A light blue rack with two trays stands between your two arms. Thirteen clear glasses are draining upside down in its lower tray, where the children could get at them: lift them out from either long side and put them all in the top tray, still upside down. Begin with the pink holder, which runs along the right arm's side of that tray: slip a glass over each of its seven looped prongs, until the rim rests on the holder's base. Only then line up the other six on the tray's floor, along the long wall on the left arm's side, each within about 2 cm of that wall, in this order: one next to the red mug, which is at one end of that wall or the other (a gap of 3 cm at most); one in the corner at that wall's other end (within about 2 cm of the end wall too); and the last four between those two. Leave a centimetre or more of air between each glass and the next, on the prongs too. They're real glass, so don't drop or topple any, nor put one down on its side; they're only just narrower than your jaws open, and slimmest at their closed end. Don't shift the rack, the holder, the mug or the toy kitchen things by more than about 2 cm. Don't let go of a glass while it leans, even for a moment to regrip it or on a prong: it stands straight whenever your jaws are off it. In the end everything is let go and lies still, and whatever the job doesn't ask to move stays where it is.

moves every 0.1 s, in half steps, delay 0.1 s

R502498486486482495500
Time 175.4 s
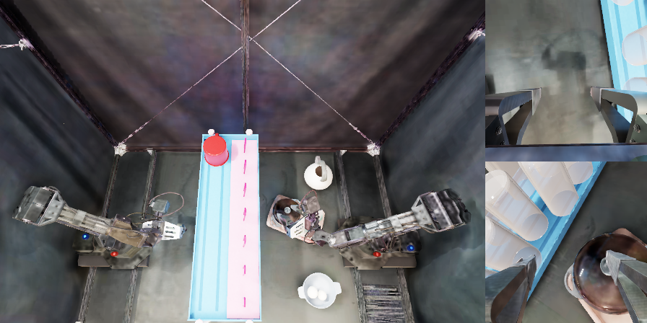C564 R536763330442553562581529551063 L433787321527590535404522517062

R504496472476464491500
R500484457473450501500
R494474446474444512500
R495468441485444524500
R499466443492446532500
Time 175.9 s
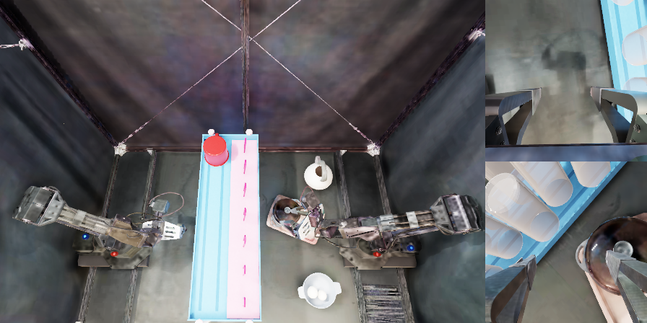C564 R537761322428561533561534571063 L433787321527590535404522517062

R499474443502450536500
R495476448508454540500
R497482460512464536500
R499482478512480531500
R500476490514488537500
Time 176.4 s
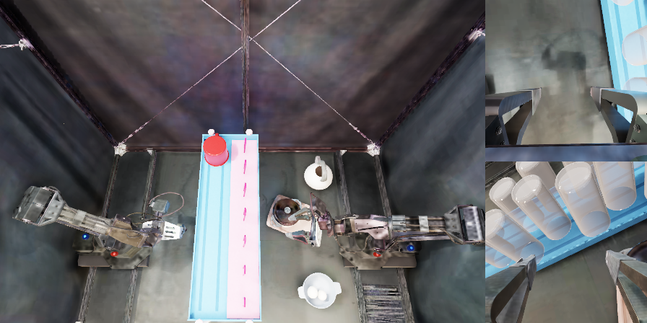C564 R538757312409541507523536591063 L433787321527590535404522517062

R502460503527494545500
R505448514539498554500
R504458522548506546500
R505472526555512539500
R503486518533510523500
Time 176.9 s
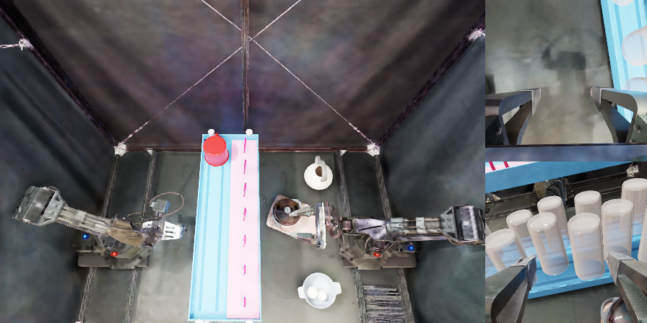C564 R539750314401508510510508599063 L433787321527590535404522517062

R500492507510506510500
R500496503
hold
hold
hold
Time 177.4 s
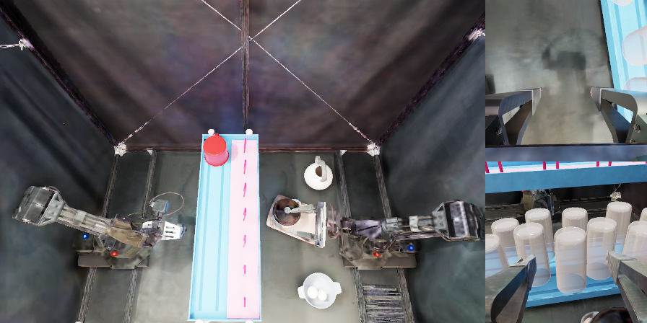C564 R539749316401501514514499599063 L433787321527590535404522517062

R486508501499500498500
R471518505498500494500
R436532511497500487500
R411540518497502482500
R406544522498504481500
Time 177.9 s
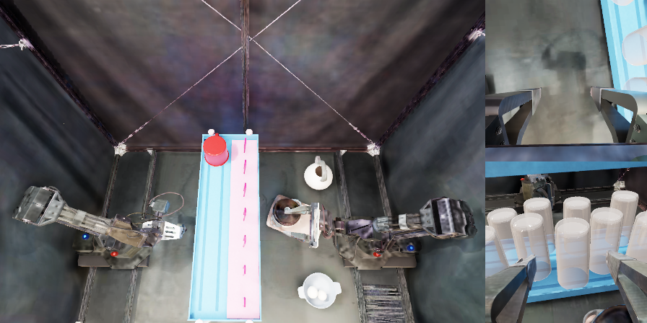C564 R533755316401508513513499599063 L433787321527590535404522517062

R410542521497504482500
R432530517497502487500
R450518513498502491500
R470500510
R483490511
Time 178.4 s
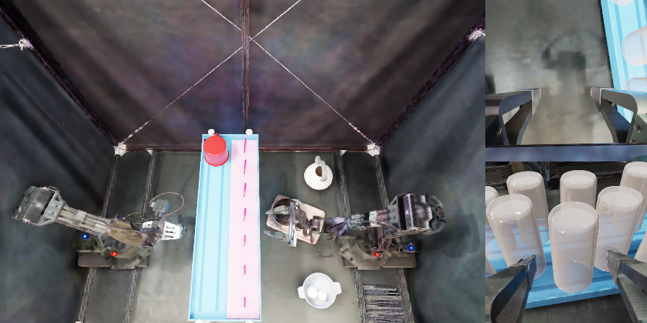C564 R518765318403522514514499599063 L433787321527590535404522517062

R490486507
R493486508
R493486508
R493486508
R495488506
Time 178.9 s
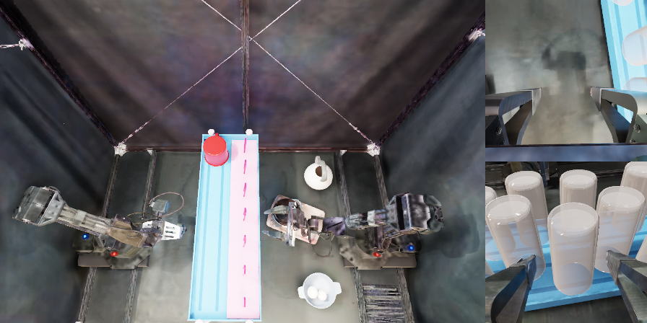C564 R517765319403522514514499599063 L433787321527590535404522517062

R498492504
R498492501
R498494501
R498494501
hold
hold
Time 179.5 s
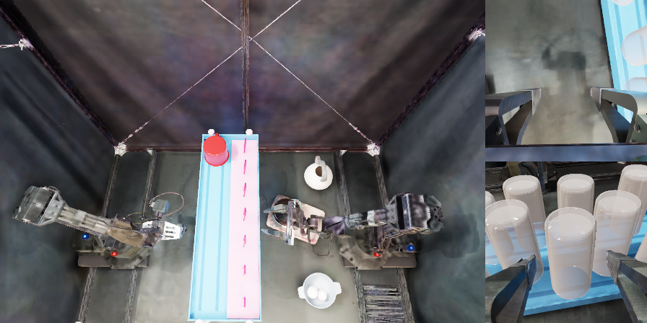C564 R517764319403521515515499599063 L433787321527590535404522517062

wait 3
R482506503
R465514507
R443518511
R431520512
R436518511
R444518510
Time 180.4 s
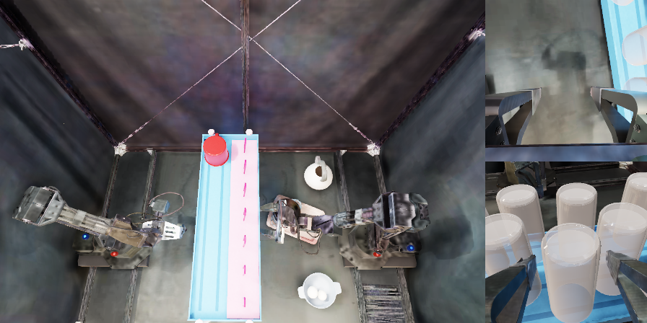C564 R507765321403519515515499599063 L433787321527590535404522517062

R466528506
R482538503
R494530502
R498516501
R498508501502502499478
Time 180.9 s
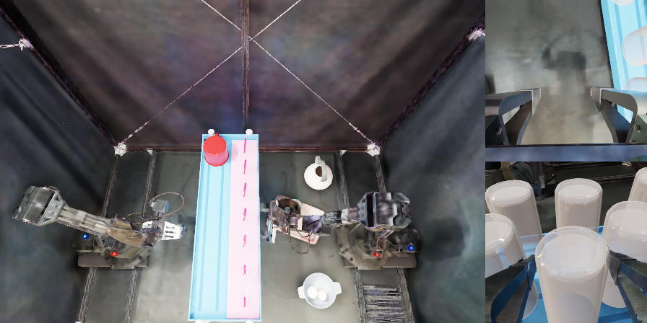C564 R501769322403520515515499599063 L433787321527590535404522517062

R498506501500502497478
R500506500500500497486
R500506497500500497486
R500484497502500499486
R500462500
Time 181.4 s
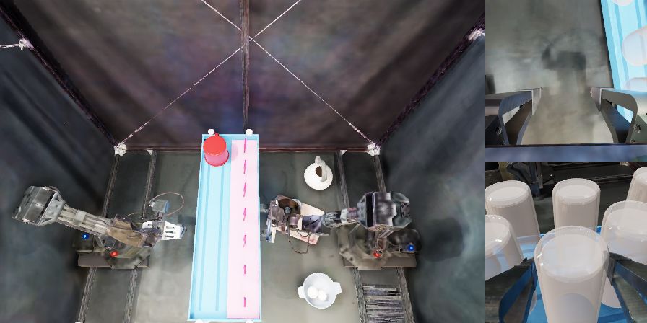C564 R500769323403520516516499599056 L433787321527590535404522517062

R502430499
R502400499
R520406497500500507490
R541426494500500507490
R579450488
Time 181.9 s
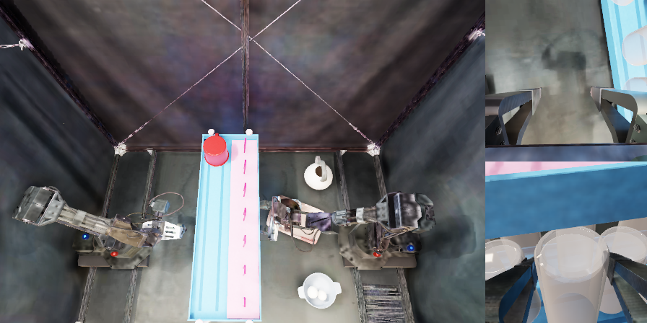C564 R503757322404522516516499599056 L433787321527590535404522517062

R609466482
R610464489
R599464495500502500490
R566446520500510500490
R543428543500516500490
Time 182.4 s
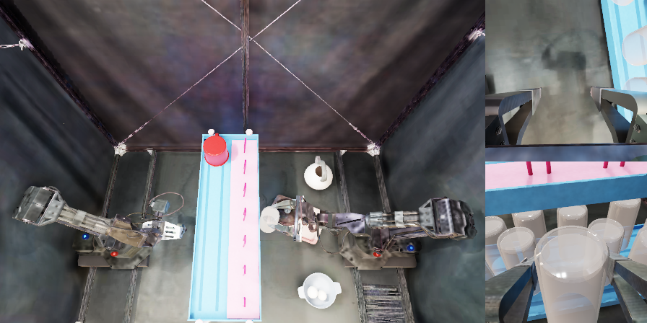C564 R524746320404520517517499599056 L433787321527590535404522517062

R521400567499520498490
R506372581501524502490
R501356590502526503490
R499352591501526502490
R501352590501526502490
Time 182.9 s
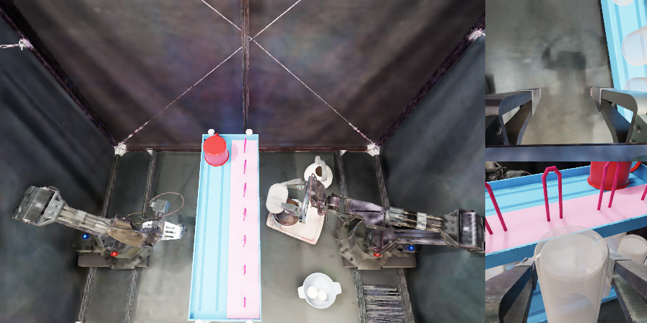C564 R527725335408522532532499595055 L433787321527590535404522517062

R501350590501524504490
R498354590501524502490
R498356590500524503490
R484376585500520503490
R473394583501516502490
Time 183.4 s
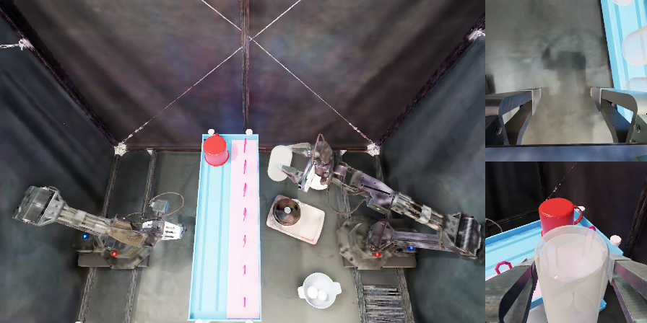C564 R527692356416521549550499587055 L433787321527590535404522517062

R441428581500510500490
R415452580
R397474576
R389482572
R408492561
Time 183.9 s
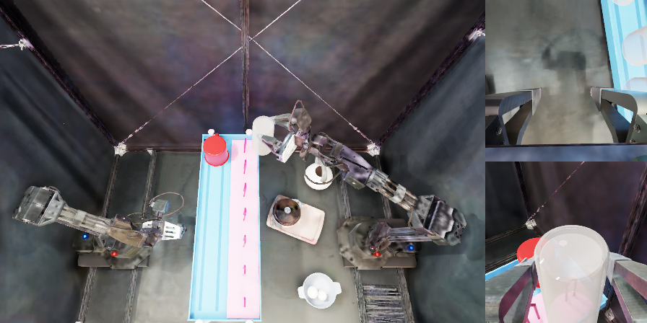C564 R511684372418523553554499584055 L433787321527590535404522517062

R426500549
R456526531502500506490
R478550517502500506490
R492572506
R496590501
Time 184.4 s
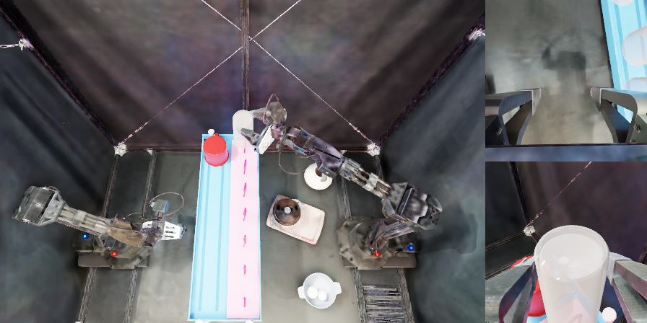C564 R498693380418521553554499584055 L433787321527590535404522517062

R499574498
R500554497
R502524499
R502508499
hold
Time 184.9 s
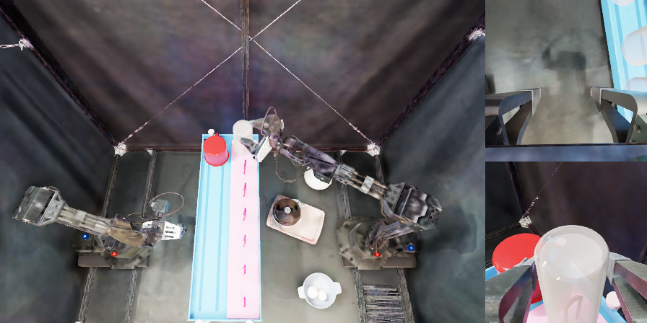C564 R498705381418522553554499584055 L433787321527590535404522517062

R502496499
R502496499
R502494499
R502496499
R502496499
R502496499
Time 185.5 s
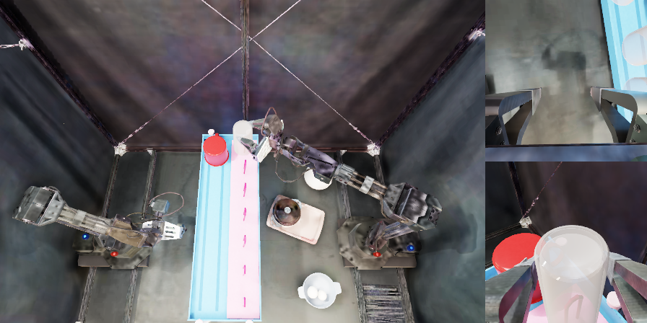C564 R498705381418521553554499584055 L433787321527590535404522517062

R502496499
R502496499
hold
hold
hold
hold
R502494499
R502494499
R502494499
R502494499
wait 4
R499508506
R500516510
